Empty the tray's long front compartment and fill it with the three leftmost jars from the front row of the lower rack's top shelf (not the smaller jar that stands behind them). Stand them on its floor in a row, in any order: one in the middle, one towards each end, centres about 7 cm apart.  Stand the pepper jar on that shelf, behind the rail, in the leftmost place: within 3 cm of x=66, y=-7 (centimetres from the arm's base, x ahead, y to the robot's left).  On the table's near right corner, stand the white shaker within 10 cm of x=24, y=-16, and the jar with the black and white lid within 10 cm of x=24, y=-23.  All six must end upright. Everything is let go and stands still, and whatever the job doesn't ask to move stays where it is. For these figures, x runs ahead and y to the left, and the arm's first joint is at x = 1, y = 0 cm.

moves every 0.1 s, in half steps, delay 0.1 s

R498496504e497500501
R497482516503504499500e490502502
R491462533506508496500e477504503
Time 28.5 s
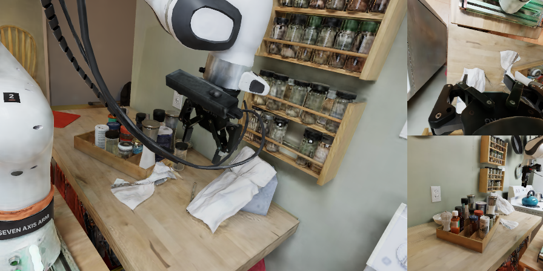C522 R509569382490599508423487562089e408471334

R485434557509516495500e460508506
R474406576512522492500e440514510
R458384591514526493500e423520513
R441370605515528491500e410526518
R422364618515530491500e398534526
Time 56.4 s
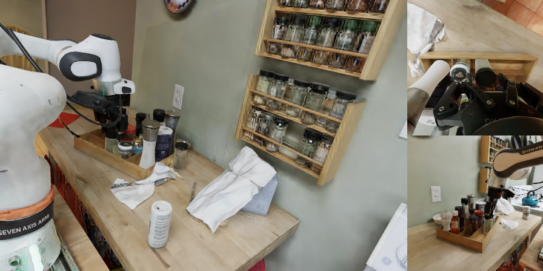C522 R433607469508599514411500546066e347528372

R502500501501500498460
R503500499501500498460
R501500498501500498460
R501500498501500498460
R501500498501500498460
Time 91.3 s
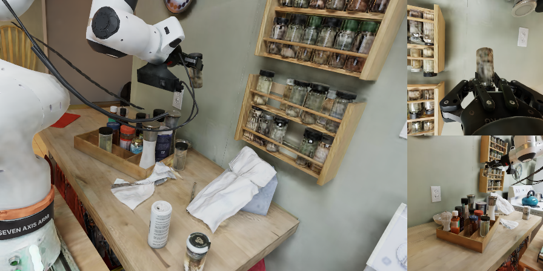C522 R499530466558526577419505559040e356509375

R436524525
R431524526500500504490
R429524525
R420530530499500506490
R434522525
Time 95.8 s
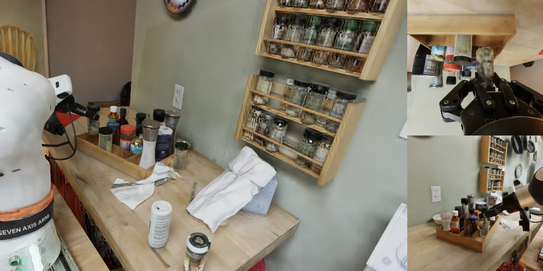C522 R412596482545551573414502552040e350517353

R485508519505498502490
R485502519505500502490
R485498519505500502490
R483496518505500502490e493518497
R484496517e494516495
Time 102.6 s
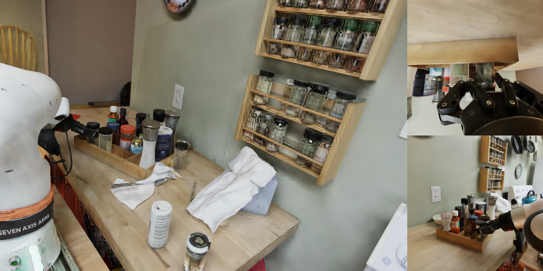C522 R411613483551549570419500559051e345532359

R472430461
R475414462
R482404463494498504500
R496380476494496504500
R507362484494494504500
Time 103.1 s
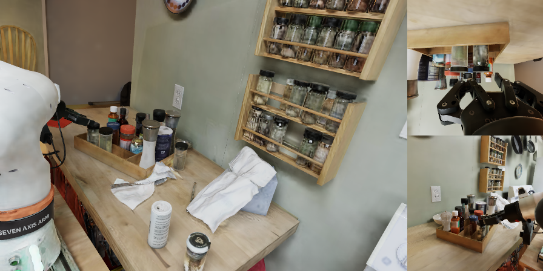C522 R407598481552546572419500559051e348521355

R523354488494490504500
R535356490494488504500
R563374483495486502500
R586394480495484502500
R594432477493484501500
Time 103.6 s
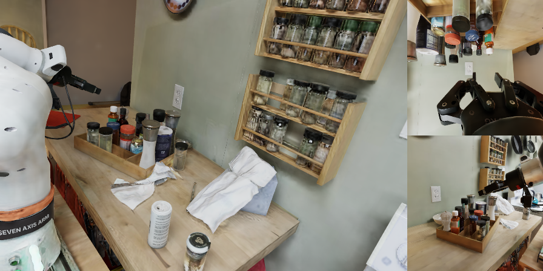C522 R413567483550542576417498555051e357503349

R595458475494486499500
R592474476495486498500
R571484480497488497500e471558454
R573480481501490494500e457578460
R575476480501490494500
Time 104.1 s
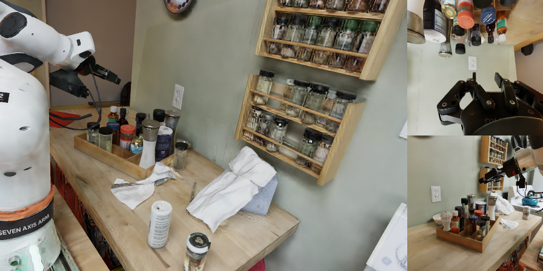C522 R429557482544543579413497550051e360501343

R587470478502490492500
R577476480501492494500e459574492
R583478481500492496500
R587480483502492496500
R597478481501492498500
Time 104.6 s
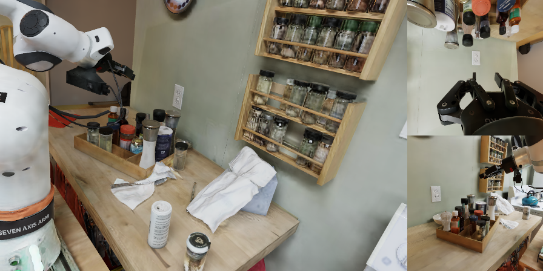C522 R442551481541540582411499545051e354511342

R582484480
R582484478500496500500
R581486478500494500500
R588484476500494500500
R575492475
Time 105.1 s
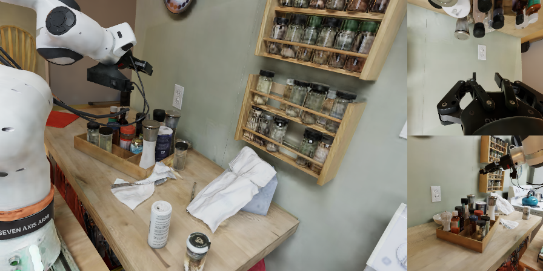C522 R455544480540538584410500543051e351515348

R578494474
R579496472498496504500
R587494469498496504500
R573502470498496505500
R577504467495498506500
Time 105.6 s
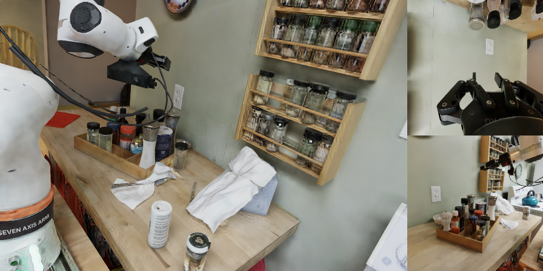C522 R472537477539534585409502541051e351513359

R578506465494498508500
R583506463494498508500
R569512470493498510500
R571512469493498510500
R573512470491498511500
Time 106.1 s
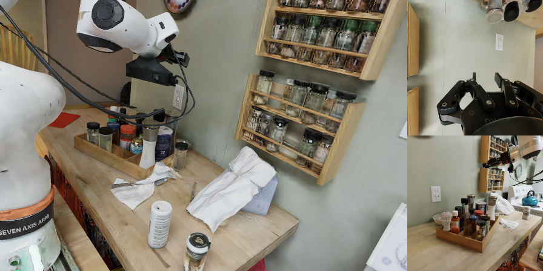C522 R486531472540532586409503542051e355509369

R582508465491498511500
R569512470492498512500
R570514468492500512508
R571514464492502512508
R576512460492502512505
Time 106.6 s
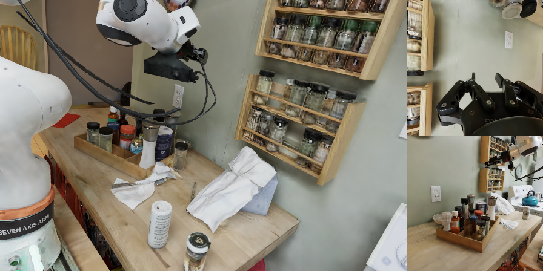C522 R500526467542533584410504544057e361502377

R562516467494500513500
R565518464493502515500e552458535
R568518461493502515500e556458537
R574516455492504514500
R562520460492502514500
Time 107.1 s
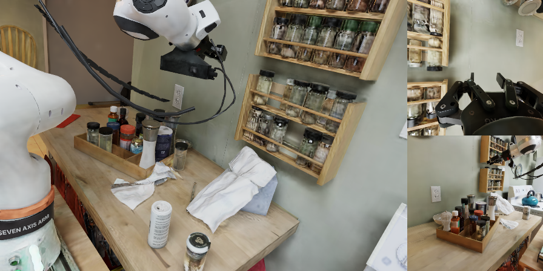C522 R513521461546535582412504548060e368496384

R562518460493502515500
R566518457493502516500
R572516454493504516500
R560520461493502515500
R561520462495502515500
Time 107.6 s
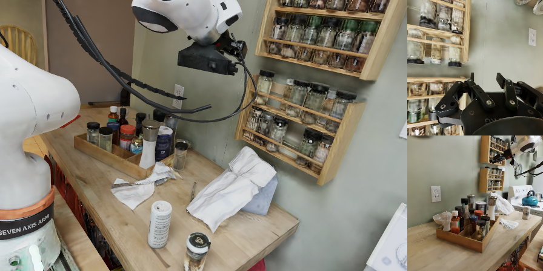C522 R526517453550537578415505552060e377492389

R557520462494502517500
R555522461494502517500
R549522465495502515500
R538528474497500516500
R530530478497500516500
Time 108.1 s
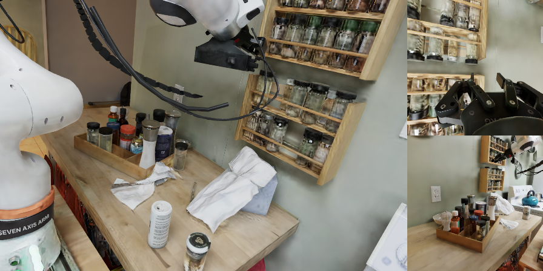C522 R537513447553539575417505556060e385487392

R522532481497498516500
R516534483497498516500
R514536484497498516500e527486504
R511536485497498516500e527488504
R511536485497500516500
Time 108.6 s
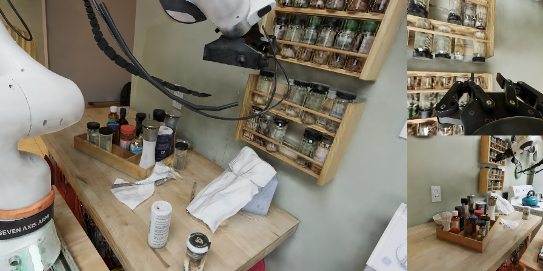C522 R543511444554539574418505557060e389484392

R511538485497500516500
R507542490497498516500
R503544493497498516500
R500546496497498516500
R497546497497498516500
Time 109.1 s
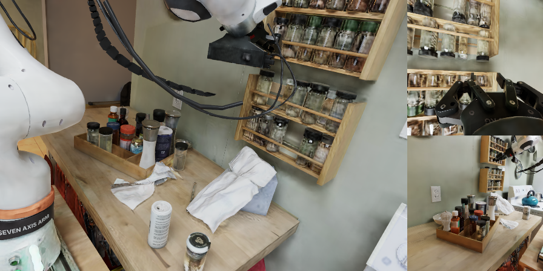C522 R545510442555539574419505558060e392484393

R495548498497498516500
R495548498497498516500
R495548498497498516500
R495548496497498516500
R495546496497498516500
R495542496498498514500
R495536496498500514500
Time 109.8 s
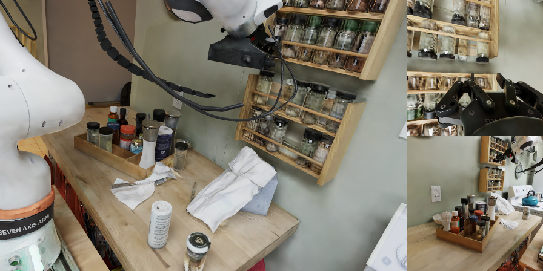C522 R546512442554540574418504557060e392483393

R493532497499500513500
R493530497499500513500
R493530497499500513500
R493530497499500513500
R495530498499500513500
R495530498499500513500
R495526498499500511500
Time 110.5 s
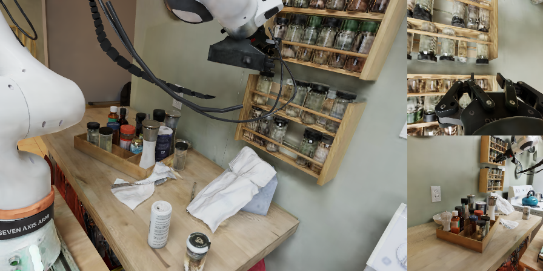C522 R546513442553542574418503557060e393483393

R495522496500500509500
R495520496500500509500
R495520496498500508500
R495520496498500508500
R495520498500500509500
R495518498501500507500
R495518498501500507500
R495518496501500507500
R505532509501500507500
R514544522501500507500
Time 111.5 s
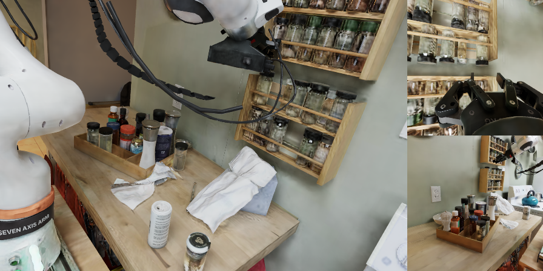C522 R545514442552542574418503557060e394483393

R522554534501500507500
R532552541
R533540537
R532528532
R530518527
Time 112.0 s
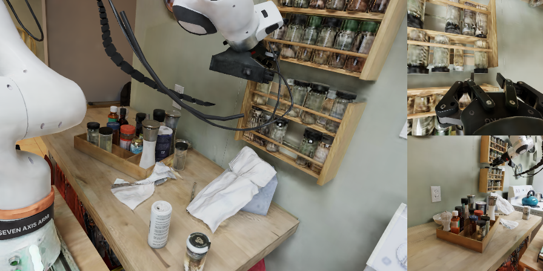C522 R548521449551545574417500556060e398481395

R526514525
R526512525
R526512525
R524510524
R521510521
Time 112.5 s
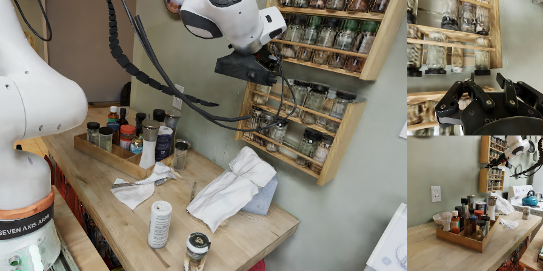C522 R552522453550545574417500556060e403480395

R518508517
R518508515
R518510515
R518510515
R515510511
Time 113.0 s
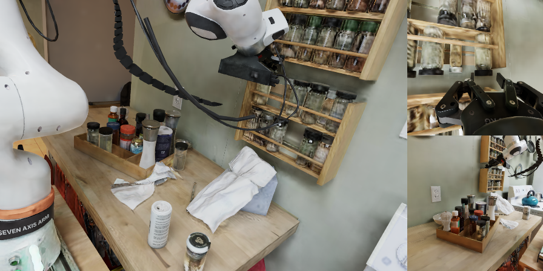C522 R554523457550545574417500556060e406479396

R512508508
R509508504
R506508501
R504508500
R504508500
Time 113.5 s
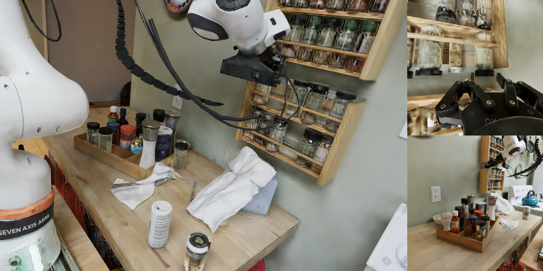C522 R555523458550544574417500556060e408479396

R504508500
R504508500
R504508500
R504508500
R503508499
R503506499
R501504498
R501504498
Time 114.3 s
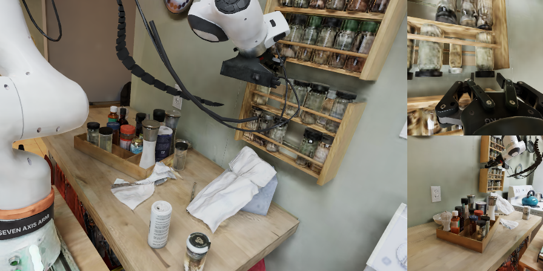C522 R556523458551544574418500557060e408478395

hold
hold
hold
R499502497498502499460
R499502497498502499460
R498502499500500500460
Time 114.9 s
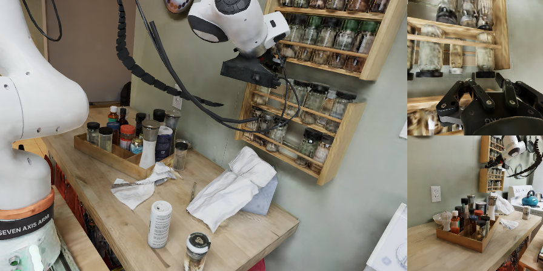C522 R556524458551544574418500557052e409478395

R498500499500500500460
R498500499500500500460
R498500499500500500460
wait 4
R502494492505500494490
R506488483510500487490
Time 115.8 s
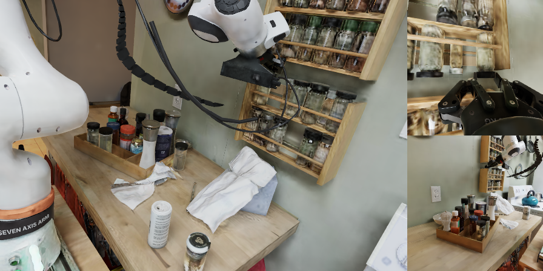C522 R556523458551543574418500557047e408478395

R505482474519500478490
R501476463527500470490
R489474462531498466490
R477474463533498462490
R468472468528496467490
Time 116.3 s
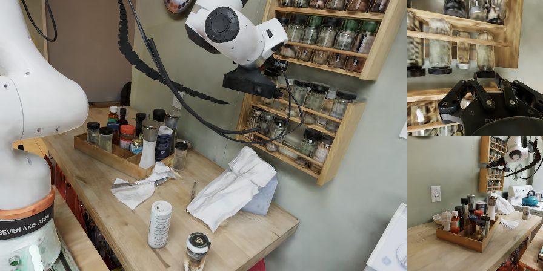C522 R559521453558523578419504559047e408478394

R462470472524496471490
R461460475515496481490
R460454477508498486490
R458448481504498491490
R457446483503496493490
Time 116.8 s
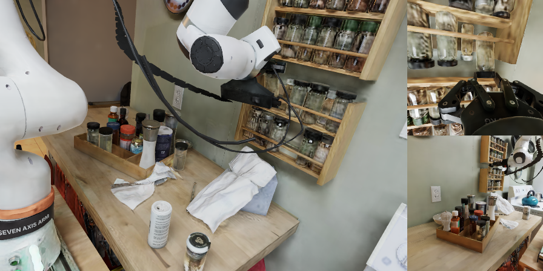C522 R556517448560506580420509560047e404478393

R447452476503496497490
R439456470e424536507
R423456461498496508490e408546504
R408460456492494514490
R420470468492496512490
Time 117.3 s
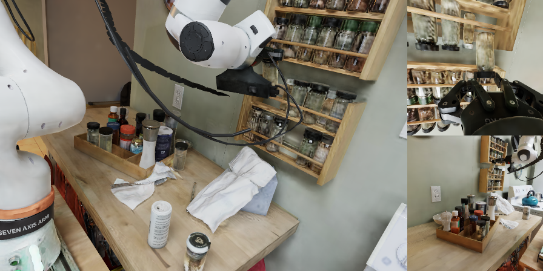C522 R550509442561504579421511560047e395482393

R410476490491496516490
R399488509487496523490
R404492513487498525490
R403500524489500519490
R407510534494502513490
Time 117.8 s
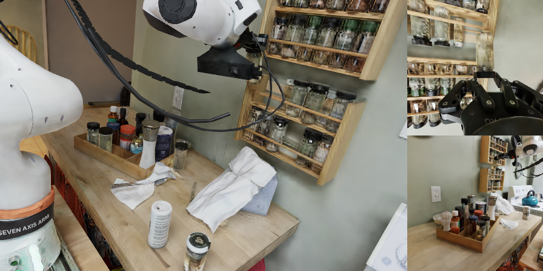C522 R537506442558516580418509557047e381489391

R407524541497502512490
R424526531498502510490
R425526534498502510490e432566489
R426526537500502509490e434568485
R421526543500504509490
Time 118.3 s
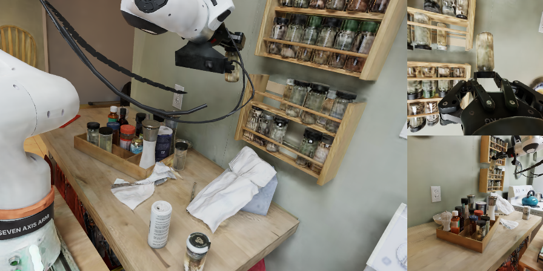C522 R523509450556521580418507556047e369498388

R431520535501504507490
R424520531501504507490
R420522530502504505490
R413528531501502507490
R426522523502502505490
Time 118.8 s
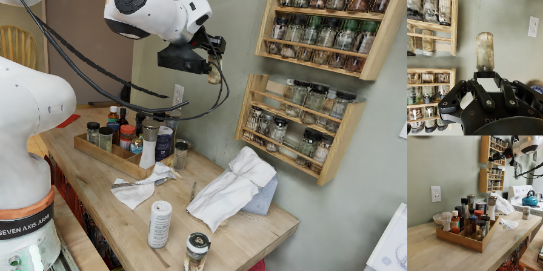C522 R511515458556524579418506556047e361507384

R424524518502502505490
R422528517502504505490
R415534518501504507490
R425526514501504507490
R423526509502502505490
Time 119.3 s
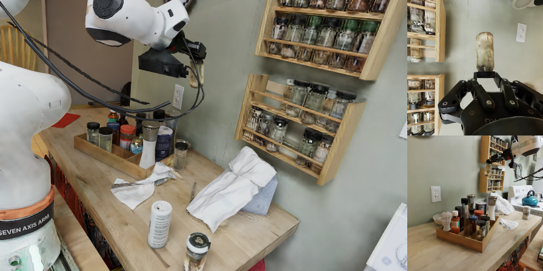C522 R499521463556526579418506556047e354513377

R421528505502502505490
R414536505501502507490
R426528503501502507490
R423530500500502504490
R422532497499502506490
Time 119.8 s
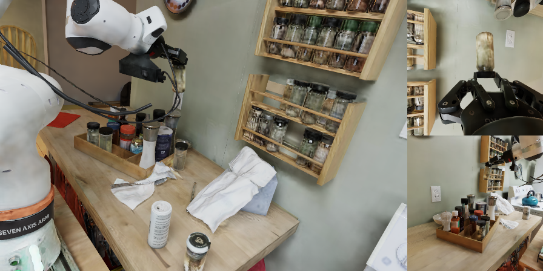C522 R484528467555529579417504556047e349520364

R416540497498504505490e491518404
R428530494e497508415
R426532494498502505490
R424536494497500507490
R419546494497502507490
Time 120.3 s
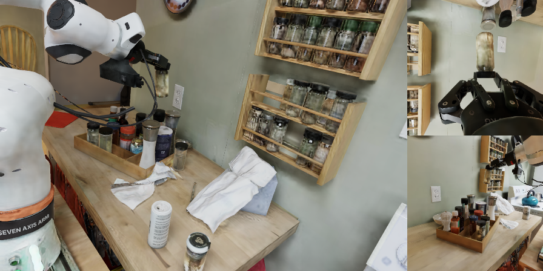C522 R471535468555531578418504557047e348522351

R432540495497502507490
R430542494497500507490
R427544495497500507490
R423552495494502508490e538442436
R434544496495502506490e537440449
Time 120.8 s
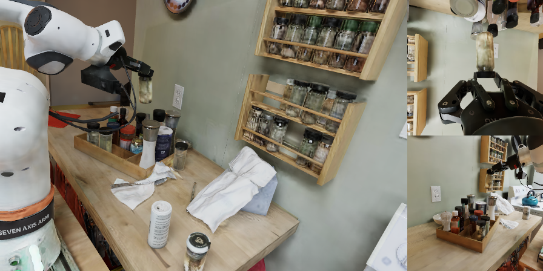C522 R458543467554534577418503557047e350522339

R437554498494500508490
R443566500496500509490
R445576501495500511490
R455560502497502507490e509482495
R463560503499502506490
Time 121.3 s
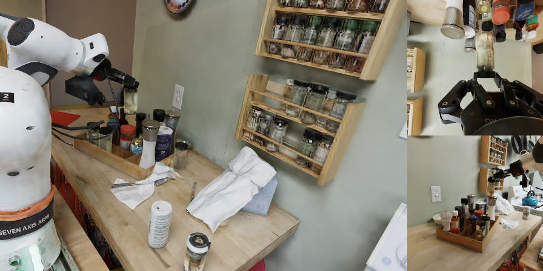C522 R448556467553539575418503557047e353517333

R472568505499500506490
R478580505499500506490
R486562507
R492558512503500503490e472566518
R495554515503500503490e472572518
